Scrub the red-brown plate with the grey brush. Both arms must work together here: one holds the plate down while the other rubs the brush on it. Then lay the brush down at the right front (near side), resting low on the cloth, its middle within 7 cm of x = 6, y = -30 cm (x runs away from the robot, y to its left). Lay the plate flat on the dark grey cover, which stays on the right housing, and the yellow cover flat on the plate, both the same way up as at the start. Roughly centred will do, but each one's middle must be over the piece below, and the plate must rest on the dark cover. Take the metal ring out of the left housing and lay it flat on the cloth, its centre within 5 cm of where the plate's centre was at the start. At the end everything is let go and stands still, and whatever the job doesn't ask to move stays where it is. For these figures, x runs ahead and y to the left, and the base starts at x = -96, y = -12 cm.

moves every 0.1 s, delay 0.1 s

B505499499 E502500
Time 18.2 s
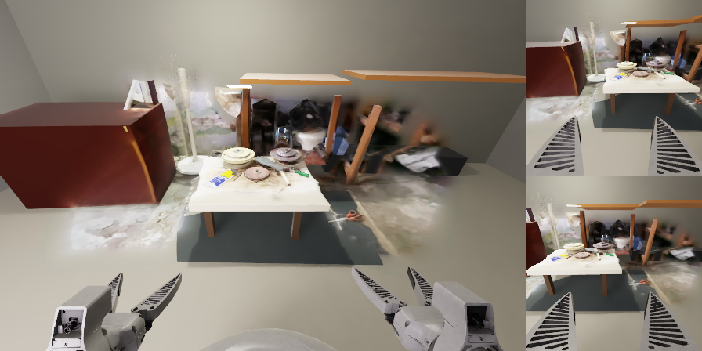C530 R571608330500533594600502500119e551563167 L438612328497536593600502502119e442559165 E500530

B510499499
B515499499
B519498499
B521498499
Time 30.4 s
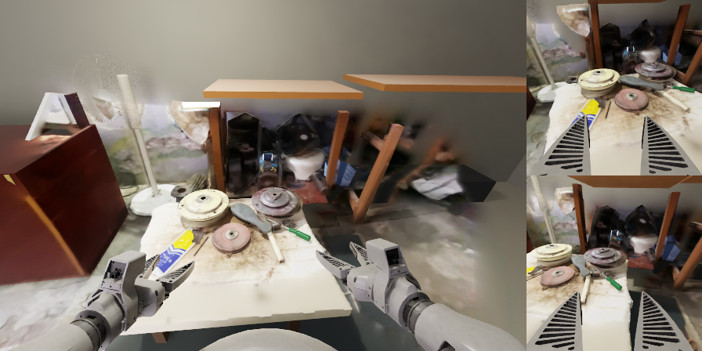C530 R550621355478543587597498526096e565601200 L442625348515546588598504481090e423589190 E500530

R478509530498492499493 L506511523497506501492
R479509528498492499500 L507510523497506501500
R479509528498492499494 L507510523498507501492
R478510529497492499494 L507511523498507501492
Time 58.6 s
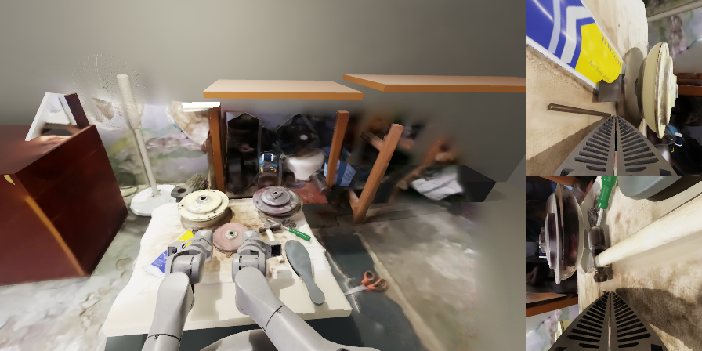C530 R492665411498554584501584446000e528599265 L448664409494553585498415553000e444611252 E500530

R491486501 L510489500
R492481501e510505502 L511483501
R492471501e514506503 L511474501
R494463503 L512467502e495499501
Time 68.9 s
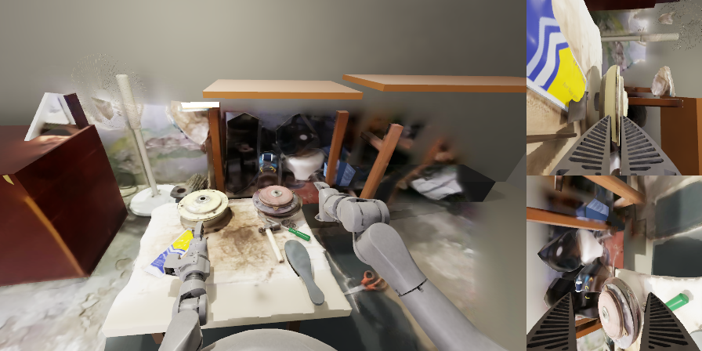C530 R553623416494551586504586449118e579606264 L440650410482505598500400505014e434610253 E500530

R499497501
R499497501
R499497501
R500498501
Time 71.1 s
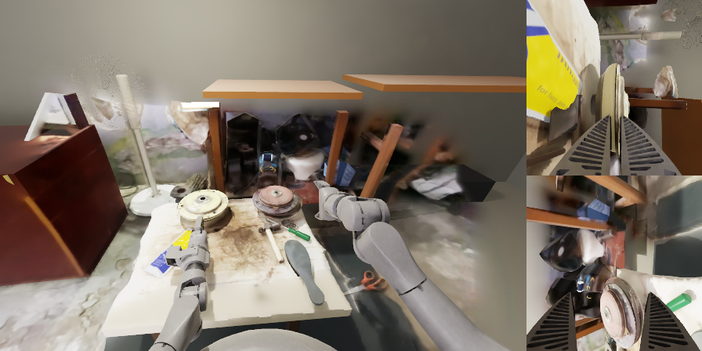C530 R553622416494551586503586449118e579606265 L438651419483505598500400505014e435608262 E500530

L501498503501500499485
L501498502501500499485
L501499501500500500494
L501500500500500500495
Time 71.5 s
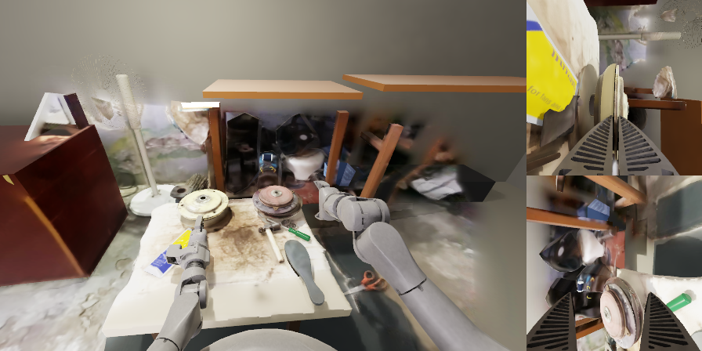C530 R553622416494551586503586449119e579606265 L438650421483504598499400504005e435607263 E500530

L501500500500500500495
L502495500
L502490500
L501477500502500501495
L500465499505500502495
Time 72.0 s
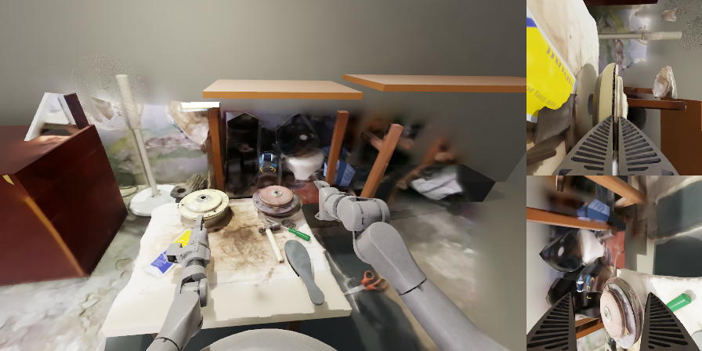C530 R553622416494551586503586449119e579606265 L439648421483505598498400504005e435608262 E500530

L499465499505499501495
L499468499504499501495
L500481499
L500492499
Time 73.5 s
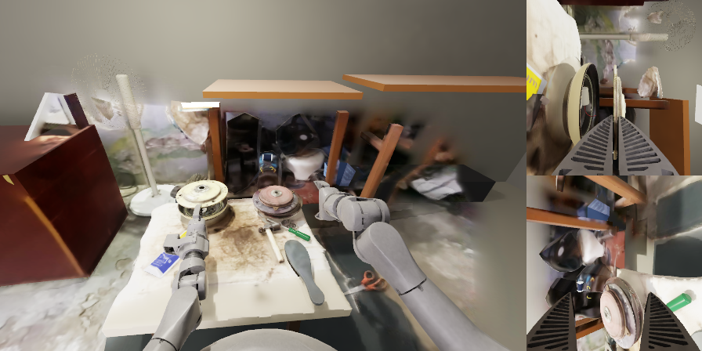C530 R553622416494551586503586449119e579606265 L439636421482499598499400499005e434608259 E500530

L500496500
L509494501501502501495
L518492502501504501495
L530490504501506501495
L536490505501507501495
L528491504501505500495
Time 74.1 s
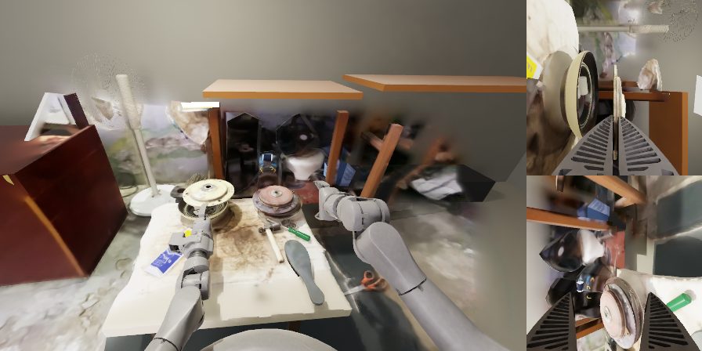C530 R553622416494551586503586449119e579606265 L447635421488499599500400499005e434608259 E500530

L528491504501505500495
L535492505501507500495
L532492505501507500495
L530494505501506501495
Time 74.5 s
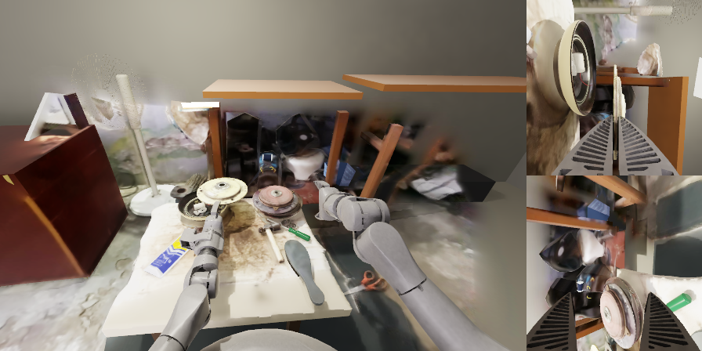C530 R553622416494551586503586449119e579606265 L459633423496499600499400499005e435608261 E500530

L534496505501507501495
L531495505501506500495
L530494505501506500495e508500505
L535494505501507500495e509499506
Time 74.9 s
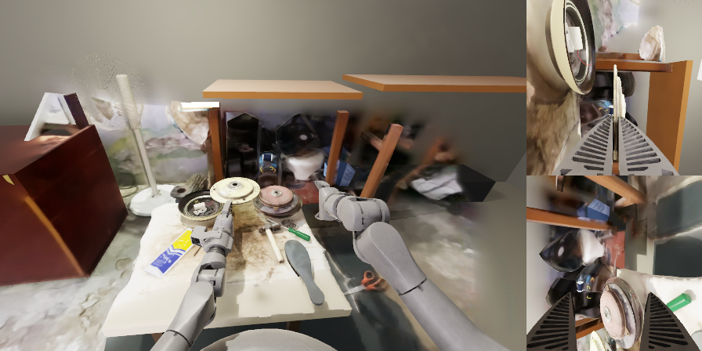C530 R553622416494551586503586449119e579606265 L470633424505499600500400499005e436607264 E500530

L532495504501506500495
L532495504501507500495
L535495505501508500495
L530494505502506500495
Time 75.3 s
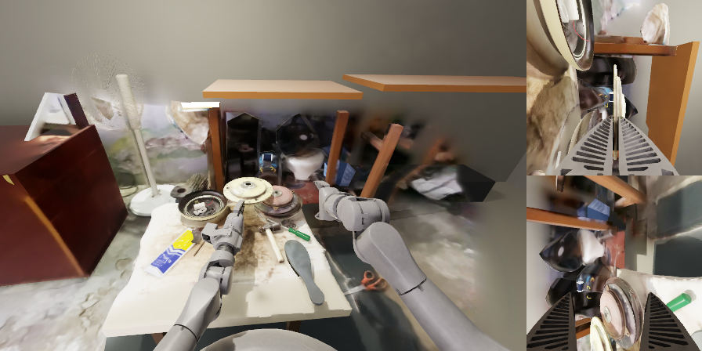C530 R553622416494551586503586449119e579606265 L483634426515500599499400500005e438607267 E500530

L529493505502506500495
L536494505501507500495
L531494505501506500495
L530495505501506500495
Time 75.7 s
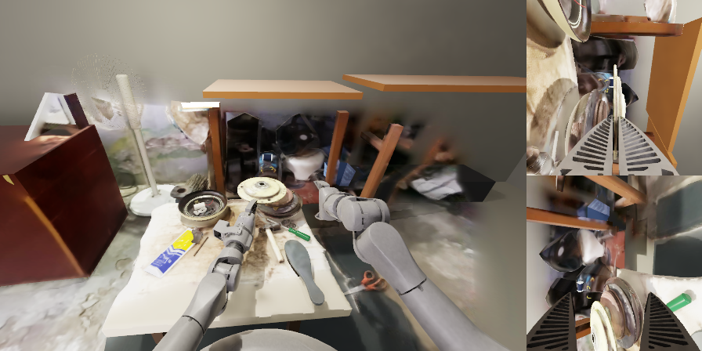C530 R553622416494551586503586449119e579606265 L496634427523500597500400500005e440605272 E500530

L535497505501506500495
L531502504502505500495e515494515
L522506504502503500495
L514509502
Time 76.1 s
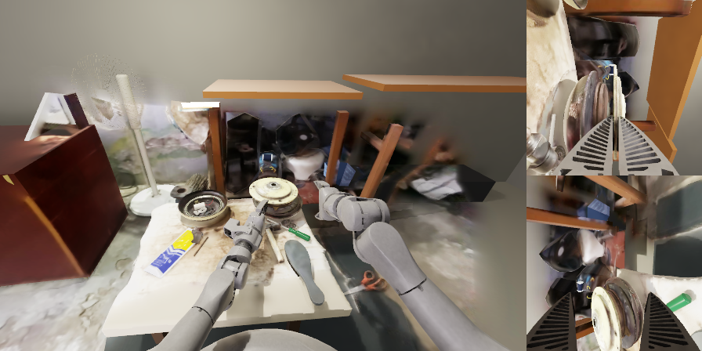C530 R553622416494551586503586449119e579606265 L506636429530499595500400499005e444603277 E500530

L510506502
L506503501
L505502501
L503501500500500500514
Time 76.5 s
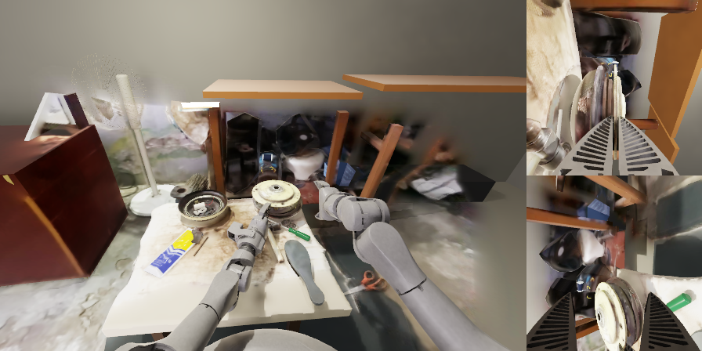C530 R553622416494551586503586449119e579606265 L509640429531498595499400499005e447601281 E500530

L503500500500500500511
L502499499500500500508
hold
L499500495
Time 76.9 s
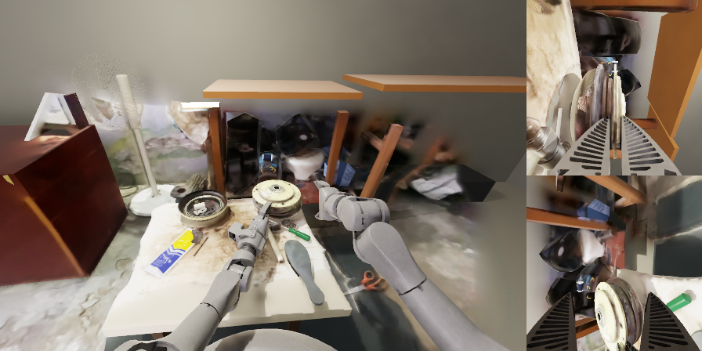C530 R553622416494551586503586449119e579606265 L510640429531498595499400498015e447601281 E500530

L498501491
L495501483
L493500477
L495502483
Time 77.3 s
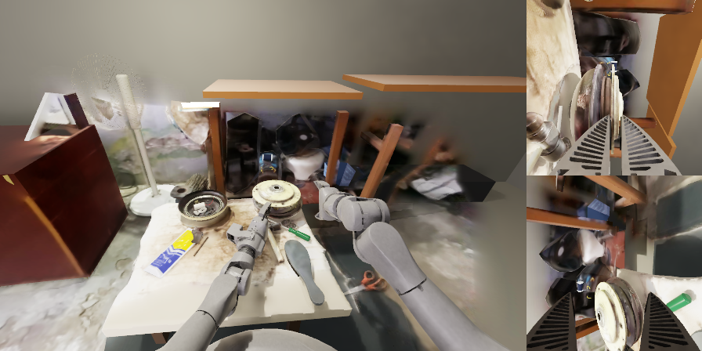C530 R553622416494551586503586449119e579606265 L508639425531498595499400498015e445604276 E500530

L495493487
L495482488
L495479489
L495482492
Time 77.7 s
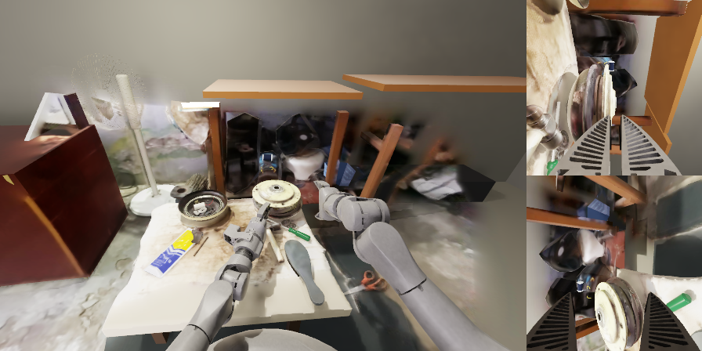C530 R553622416494551586503586449119e579606265 L507633420531498595499400498015e442607268 E500530

L496490496
L497498498
L498501499
L498501500
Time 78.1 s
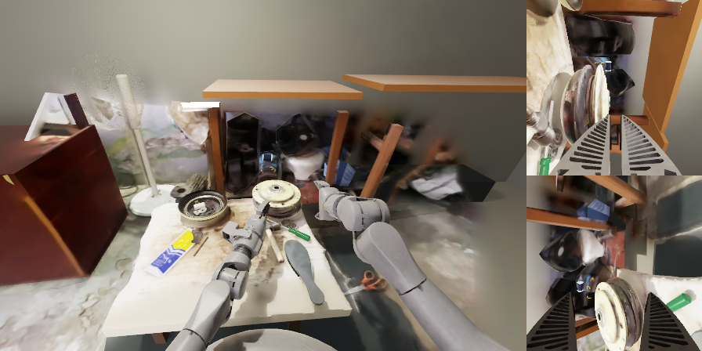C530 R553622416494551586503586449119e579606265 L507630419531498595499400498015e441608264 E500530

hold
hold
L494501501499501504500
L490502503498502508500
L485500505497503513500
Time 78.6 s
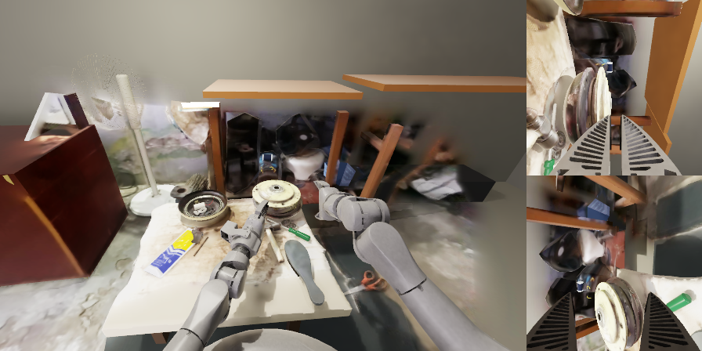C530 R553622416494551586503586449119e579606265 L505631419531501595503400500015e439608264 E500530

L482500506496504517500
L480498507496505518500
L479498507496505518500
L479498508496505518500
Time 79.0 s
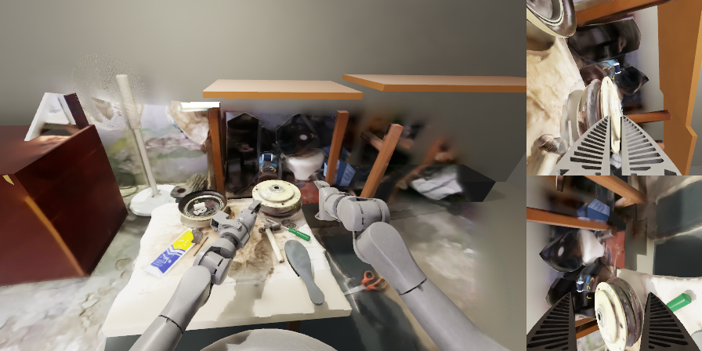C530 R553622416494551586503586449119e579606265 L497632421535515593526404506015e429605266 E500530

L479498508496506518500
L479497508496506519500
L479497508496505519500
L480497508496505519500e485484516
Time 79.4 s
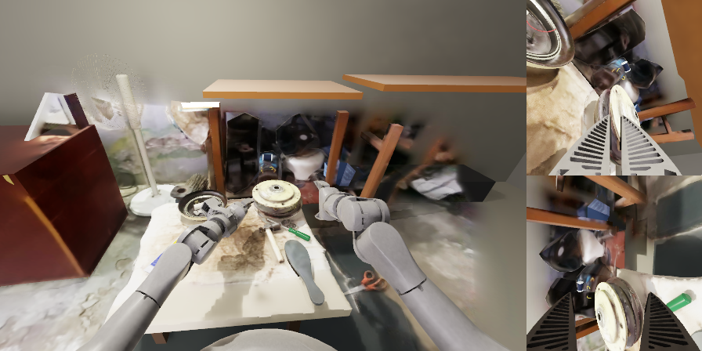C530 R553622416494551586503586449119e579606265 L489634424536529589547412509015e420600271 E500530

L480499507496506519500
L480498508496505518500
L479498508496505518500
L477500510496505518500
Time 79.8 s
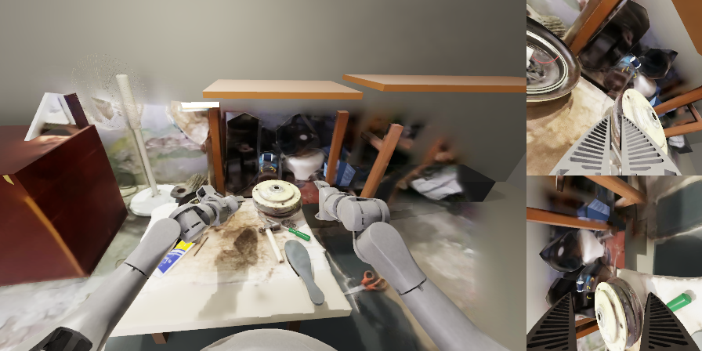C530 R553622416494551586503586449119e579606265 L479634427531545584571431511015e414592279 E500530

L475502513496505519500
L473505517496505519500
L472505520495505519500
L470505521495504518500
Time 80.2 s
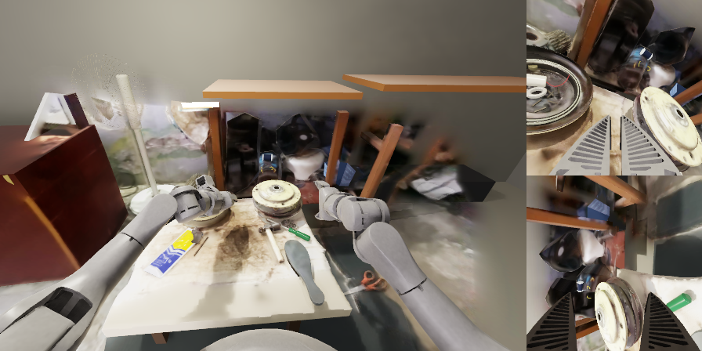C530 R553622416494551586503586449119e579606265 L470638431524558578588453509015e411582289 E500530

L473503521496504517500
L483500514498503511500
L488498512499503508500
L488503510498503508500
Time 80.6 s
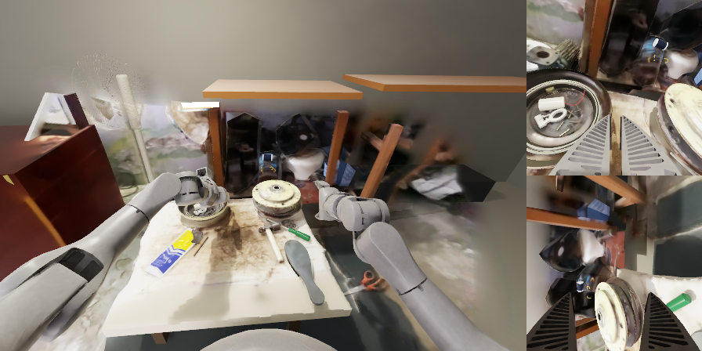C530 R553622416494551586503586449119e579606265 L460640438515565574595470507015e413573299 E500530

L488502509498502508500
L492500508498502507500
L496500506498502505500
L496499505499501503500
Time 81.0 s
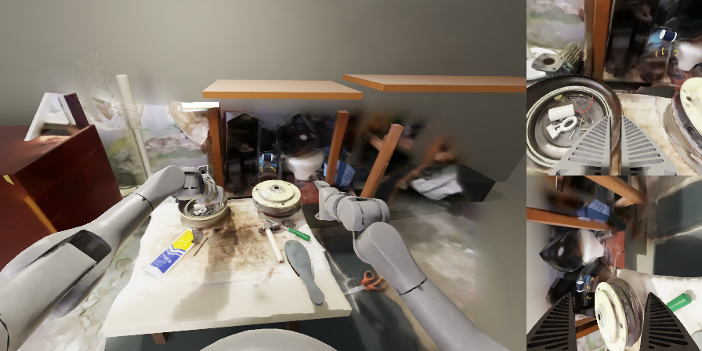C530 R553622416494551586503586449119e579606265 L455642441509569572598482504015e415567304 E500530

L497500503499501503500e505497504
L497502502499502503500
L500502502499502502500
L498502502499501503500
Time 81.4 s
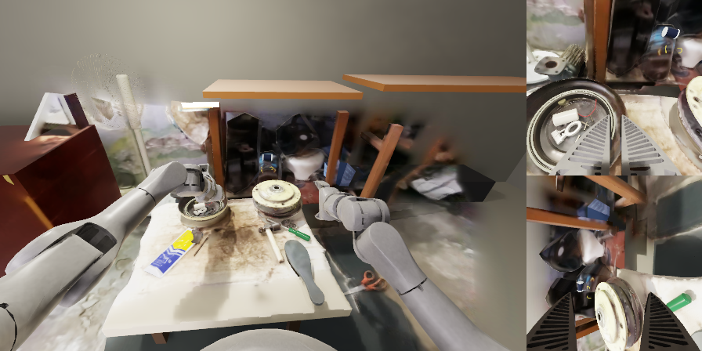C530 R553622416494551586503586449119e579606265 L453642443507570571599486503015e417565307 E500530

L498501502499501503500
L499501502
hold
hold
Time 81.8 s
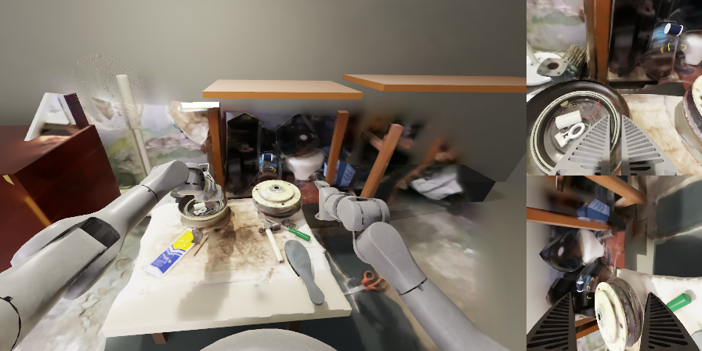C530 R553622416494551586503586449119e579606265 L452643444506571570599489503015e418563308 E500530

hold
hold
hold
hold
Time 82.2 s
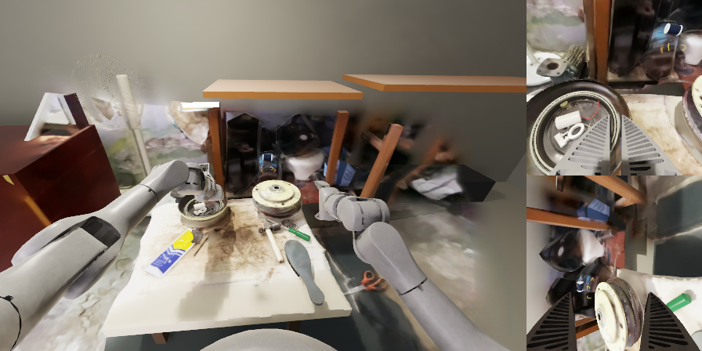C530 R553622416494551586503586449119e579606265 L452643444506571570599489502015e419563308 E500530

hold
L502507502
L503515504
L504520507
L505523508
L504517506
